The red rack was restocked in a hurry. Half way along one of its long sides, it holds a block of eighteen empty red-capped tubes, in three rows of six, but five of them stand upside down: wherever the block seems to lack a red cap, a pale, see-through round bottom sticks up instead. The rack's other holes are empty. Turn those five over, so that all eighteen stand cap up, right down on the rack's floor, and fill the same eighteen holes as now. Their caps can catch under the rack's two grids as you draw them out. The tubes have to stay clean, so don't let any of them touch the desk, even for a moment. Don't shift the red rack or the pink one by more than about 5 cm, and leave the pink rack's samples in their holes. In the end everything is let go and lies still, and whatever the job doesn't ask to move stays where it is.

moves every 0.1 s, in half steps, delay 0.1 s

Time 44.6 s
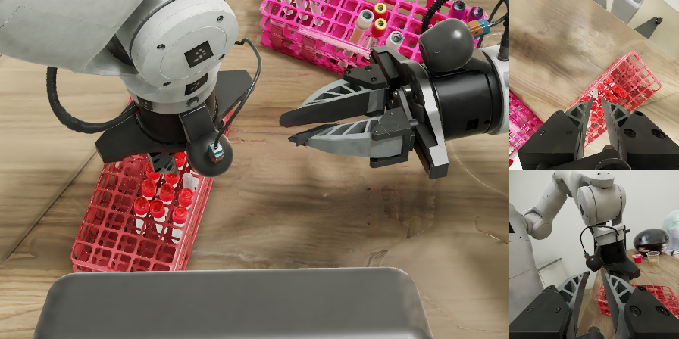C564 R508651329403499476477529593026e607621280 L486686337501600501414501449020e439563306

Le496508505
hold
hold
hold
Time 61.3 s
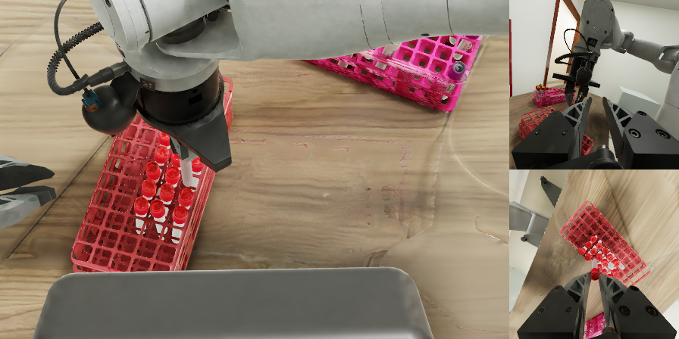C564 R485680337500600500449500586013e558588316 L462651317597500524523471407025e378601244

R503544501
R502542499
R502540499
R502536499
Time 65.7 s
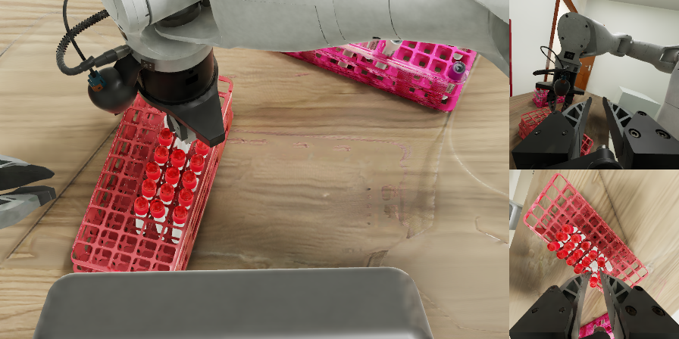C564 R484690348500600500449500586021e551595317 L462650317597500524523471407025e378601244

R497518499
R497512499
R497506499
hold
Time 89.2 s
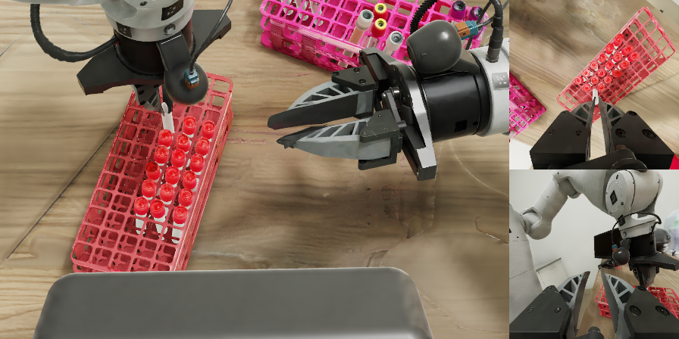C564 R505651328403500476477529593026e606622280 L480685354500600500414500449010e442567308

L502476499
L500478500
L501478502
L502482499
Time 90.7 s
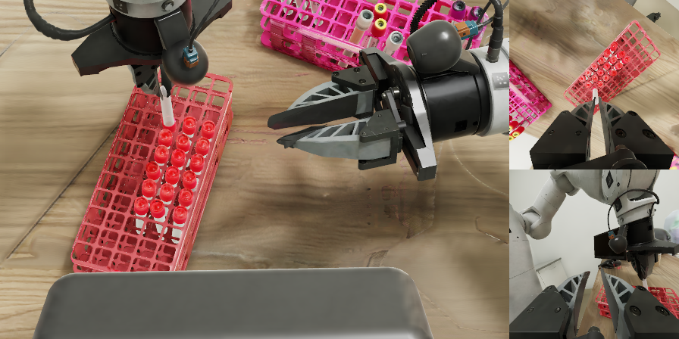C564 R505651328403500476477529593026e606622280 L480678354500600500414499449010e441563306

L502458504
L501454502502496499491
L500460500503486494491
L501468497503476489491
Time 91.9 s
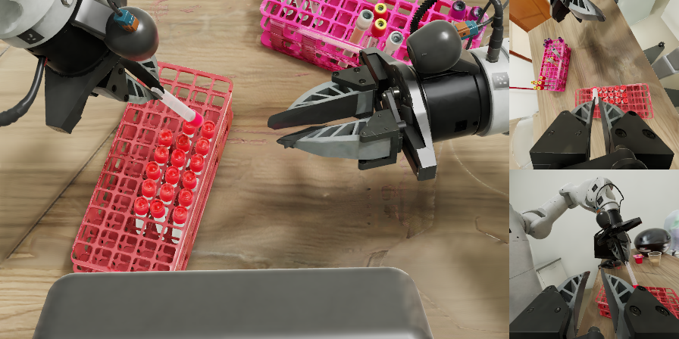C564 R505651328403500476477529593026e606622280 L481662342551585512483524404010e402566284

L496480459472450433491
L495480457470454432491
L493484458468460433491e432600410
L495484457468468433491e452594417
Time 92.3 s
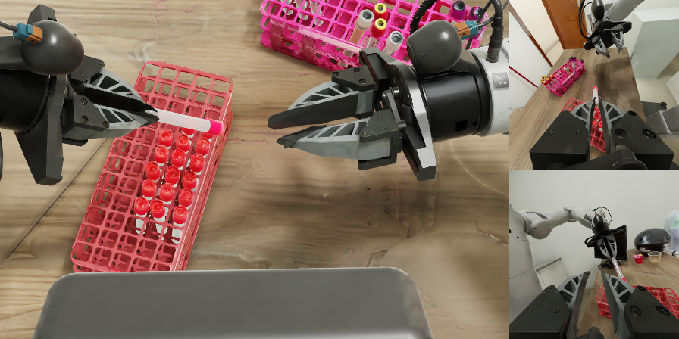C564 R505651328403500476477529593026e606622280 L481657335578560518518506402010e386579270

R497500499 L494486460471476439491
R493500499 L494490460475482443491
R489500497 L494494464484490450491
R486500496 L492500465488496457491
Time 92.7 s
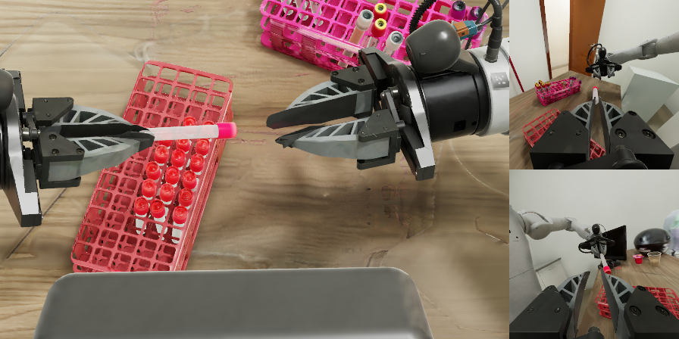C564 R505651328403500476477529593026e606622280 L481651328594524523528479406009e380592259

R485502494 L493504472494498469491
R487502493 L497506474499500478491
R490502494 L499506482501500486491
R493502495 L500508488498502492491e508492527
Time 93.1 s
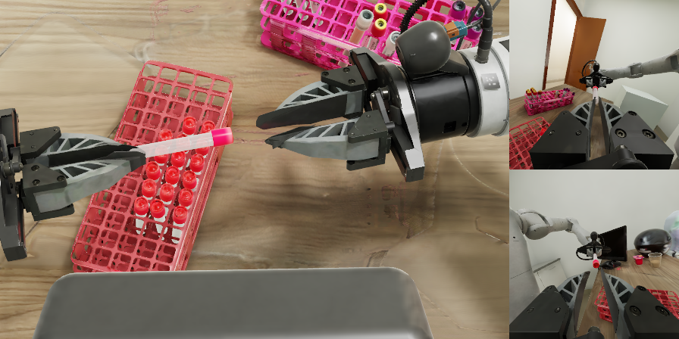C564 R503650328403500476477529593026e606622280 L480650322597501525524472407009e380595261

R494504497 L502506495e506488524
R496504497 L502506499
R496504497
R498504496
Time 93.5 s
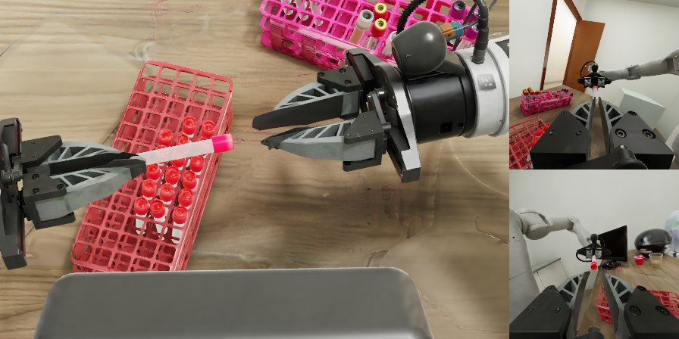C564 R502650327403500476477529593026e606622281 L480650322597500524523470407009e381594264

R499504498
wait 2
R497502499
R496502497
R487504493
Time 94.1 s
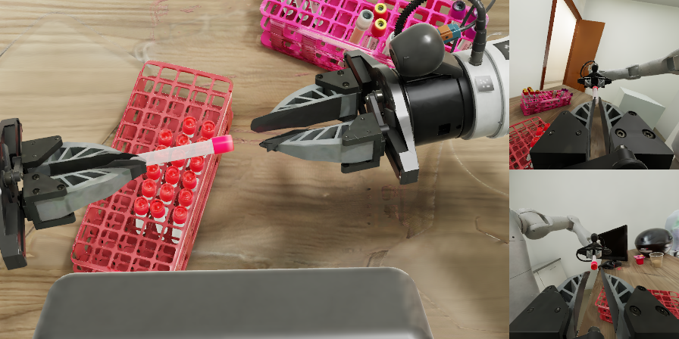C564 R502651327403500476477529593026e606623281 L480651322597500524523470407009e381594264

R478504489
R468502488
R466498489
R469498490
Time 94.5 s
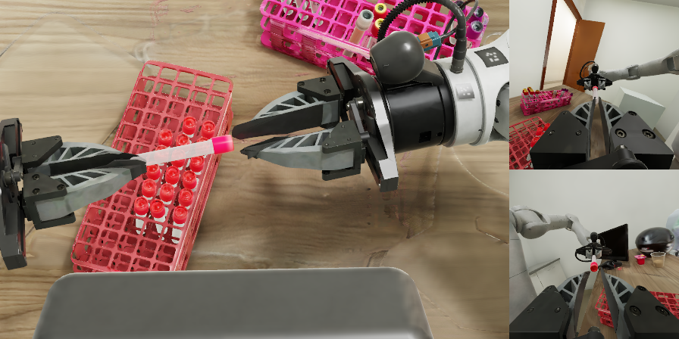C564 R496651325403500476477529593026e605624281 L480651322597500524523470407009e381594264

R473498492
R483500494
R491498496
R496500497500500500475
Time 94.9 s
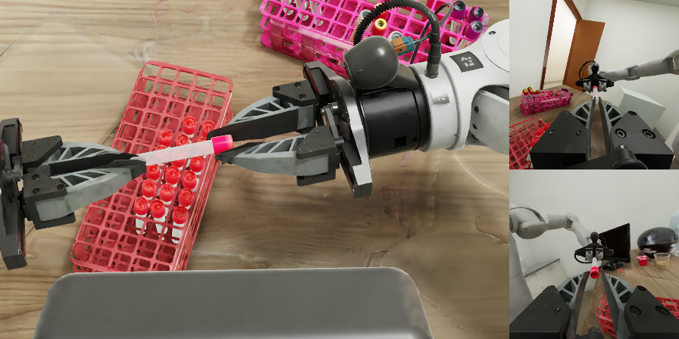C564 R493651324403500476477529593026e604624282 L480651322597500524523470407009e381594264

R497498499500500500475
R499500498500500500487
R499500498500500500488
R499498498500500500488
R499498498500500500488
hold
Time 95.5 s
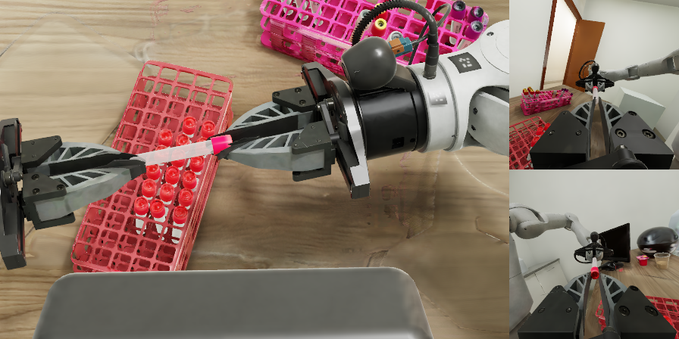C564 R492651324403500477478529593013e604624282 L480651322597500524523470407009e381594264

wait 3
L500500500500500500517
L500500500500500500517
L500500500500498500513
R502502504
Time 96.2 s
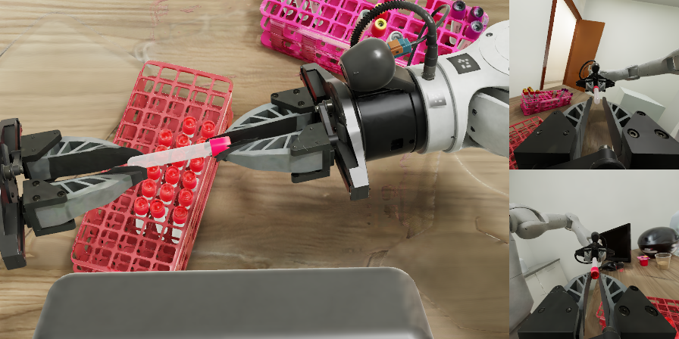C564 R492651324403500476477529593013e604624282 L480651322597500524523470407024e381594264

R502502504
hold
hold
L496500500
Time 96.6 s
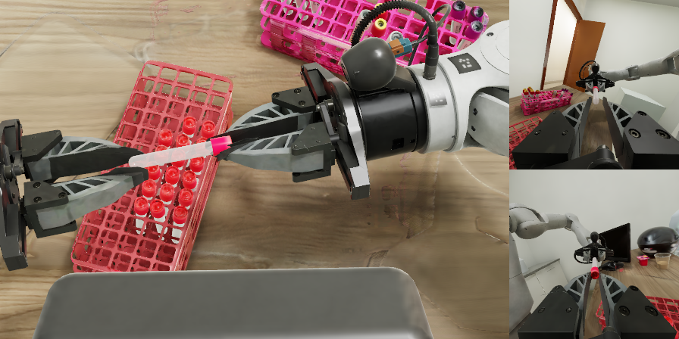C564 R492651324403500476477529593013e604624282 L480651322597500524523470407025e381594264

L493500499
L484500495
R499500503501500497490 L473500492
R495504507503500489490 L469500494
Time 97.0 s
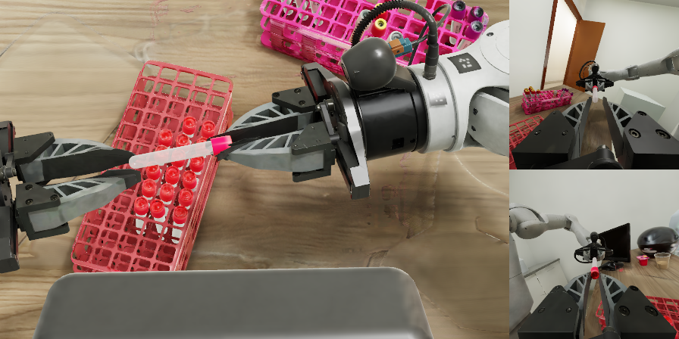C564 R492652324403500476477530593013e604624283 L477651321597500524523470407025e380594261

R492508514505500481490 L473498497e495502478
R489510522510498469490 L483498498e499498489
R486514528517498461490 L491498500
R483512535525496454490 L496498500
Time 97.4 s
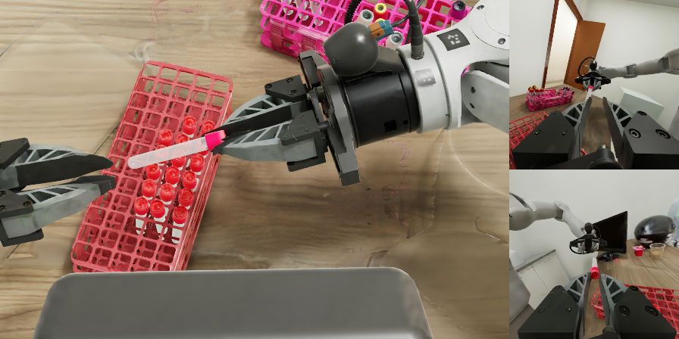C564 R491655328405519477482529594013e603621286 L474651320597500524523470407025e379595257

R481516536529494450490
R478516542536488446490
R479518544539484442490e446466564
R479516548539482442490e431462570
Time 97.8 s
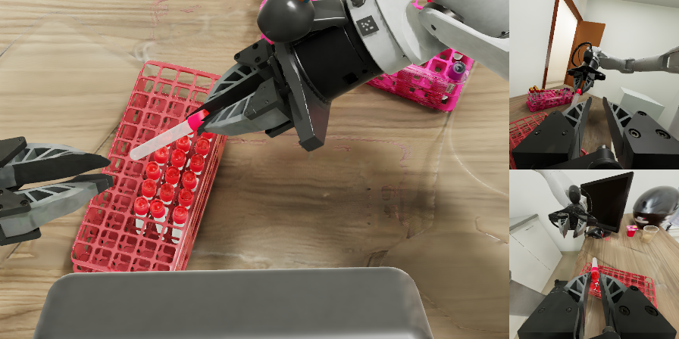C564 R487662336426564480484511598013e595612297 L473650320597500524523470407025e379595257

R477514549537480443490
R479516548534476442490
R480518547532474441490
R485518547526474444490
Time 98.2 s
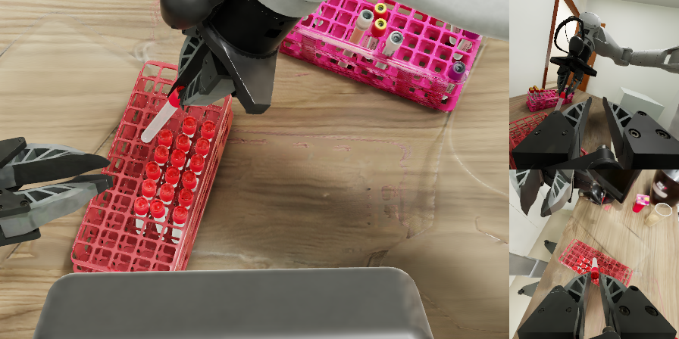C564 R483666345461592490469497595013e576601310 L473651320597500524523470407025e379595257

R486516544521474447490
R490514540517480456490
R491510533515482464490
R497506524510488476490
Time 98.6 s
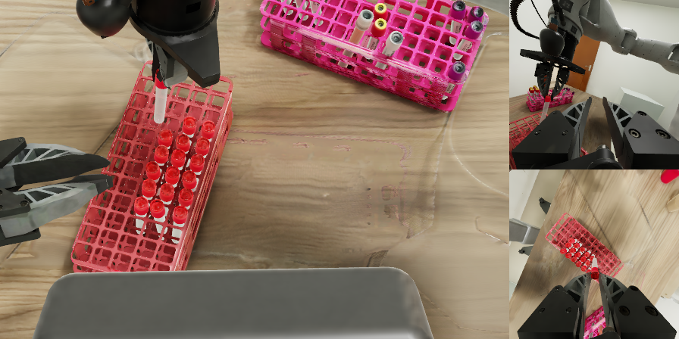C564 R480669351490599496454499589013e557592316 L473651320597500524523470407025e379595257

R497502515506494485490
R503500510503498494490
Re489480497
Re494480497
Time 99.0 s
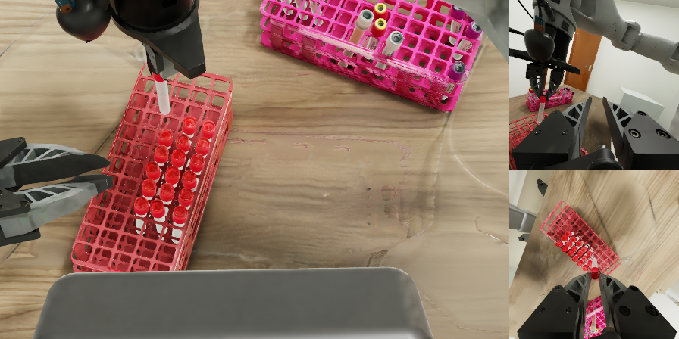C564 R480670353499600499450500586013e548589316 L473651320597500524523470407025e379595257

R503498505
hold
hold
hold
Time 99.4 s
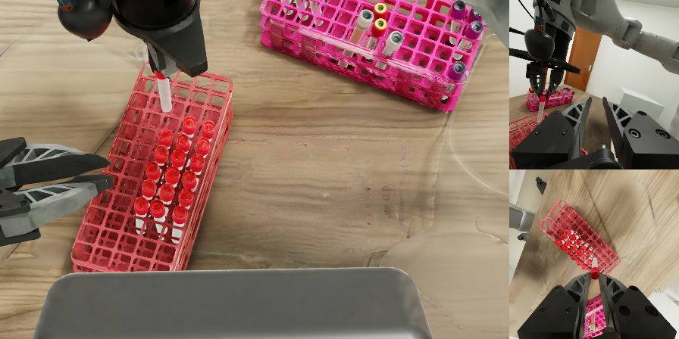C564 R480670354500600500449500586013e548587316 L473651320597500524523470407025e379595257

hold
hold
hold
hold
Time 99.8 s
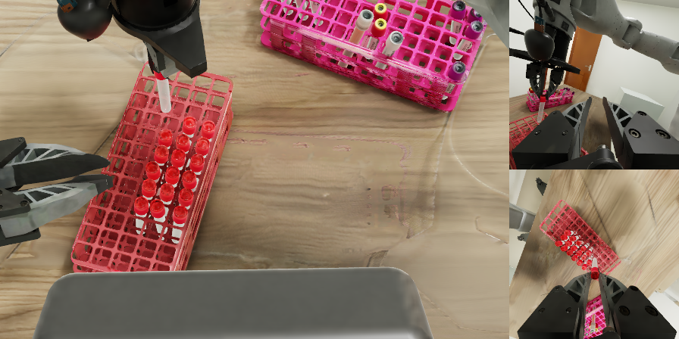C564 R480670354499600500449500586013e548587316 L473651320597500524523470407025e379595257

hold
R499502498
hold
R498510496
R498518496
R500528496e491502500
R500534496e491504500
R503536501
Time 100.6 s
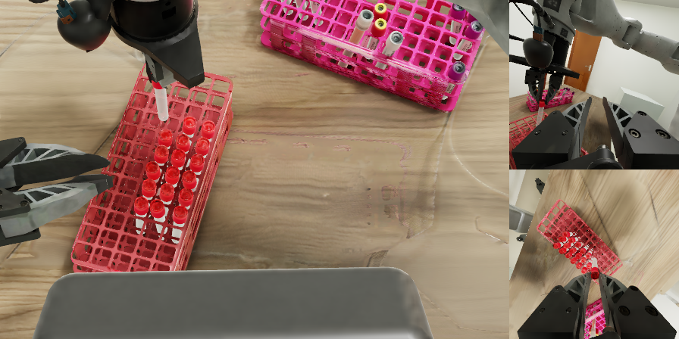C564 R480674353499600500449500586013e547588316 L473651320597500524523470407025e379595257

R502540499
R502544499
R502544499
R500544500
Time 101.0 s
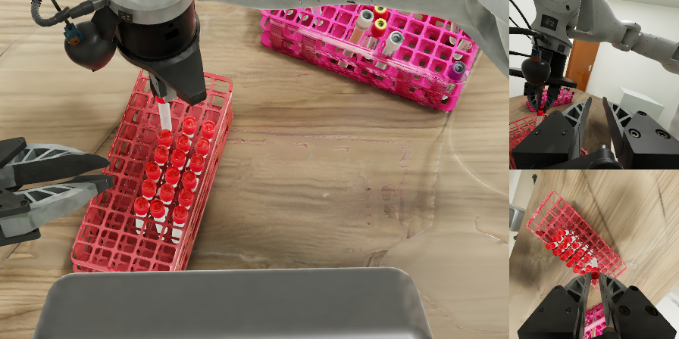C564 R479681353499600500449499586013e546591317 L473651320597500524523470407025e379595257

R502544499
R502540499
R502536499
R500530500
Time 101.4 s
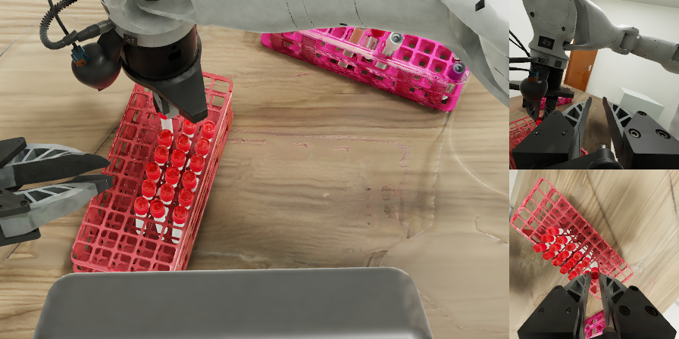C564 R479689353499600500449500586013e545595317 L473651320597500524523470407025e379595257

R502524499
R502516499
R500510500
R500506500
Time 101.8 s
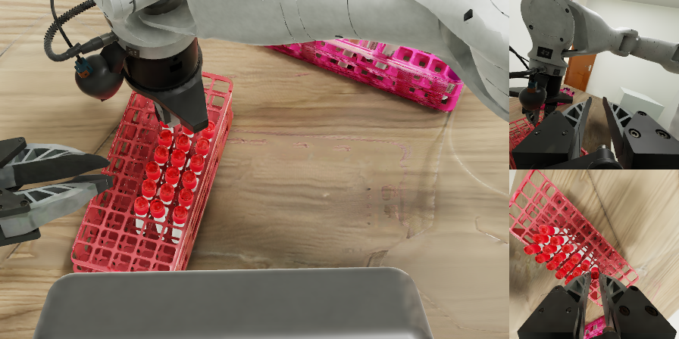C564 R480692353499600500449500586013e544598317 L473651320597500524523470407025e379595257

hold
hold
hold
hold
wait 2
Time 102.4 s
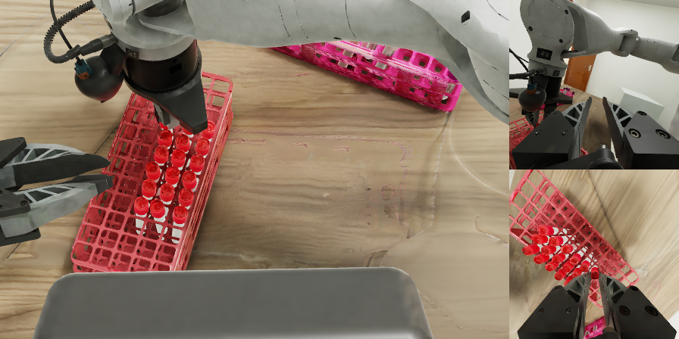C564 R479693353499600500449500586013e544598317 L473651320597500524523470407025e379595257

R500500500500500500514
R500500500500500500507
R500500500500500500505
hold
hold
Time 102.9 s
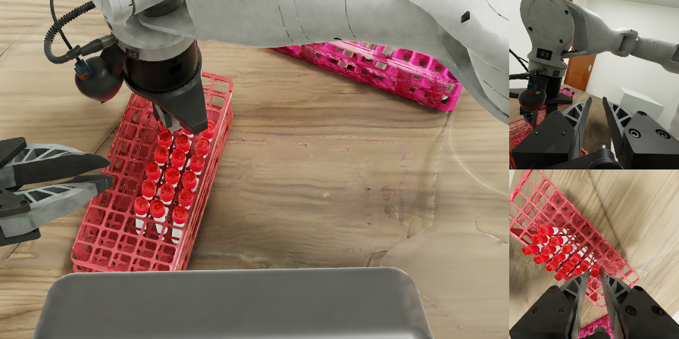C564 R479693353499600500449500586021e544598317 L473651320597500524523470407025e379595257

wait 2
R500496500
R500494500
R500480500
R501464502
R502446499
R503436496
